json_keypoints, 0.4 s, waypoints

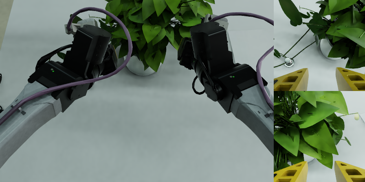R 463 -155 261, 83 3 -56, -13 -96 -23, 34. L 447 87 250, 77 -11 -63, 8 -96 27, 34. Camera -4 -4 876, 48 0 -88, 0 -100 0
{"right": {"points": [363.6, -158.1, 328.2, 466.1, -128.8, 266.8, 459.3, -180.8, 254.2]}, "left": {"points": [354.7, 100.1, 325.3, 449.3, 61.1, 256.9, 444.7, 113.3, 242.4]}}

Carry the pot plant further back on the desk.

{"right": {"points": [326.9, -173.6, 338.1, 421.8, -138.1, 268.5, 421.4, -191.5, 261.5]}, "left": {"points": [328.5, 114.1, 336.5, 423.1, 78.5, 266.4, 422.9, 132.3, 259.8]}}
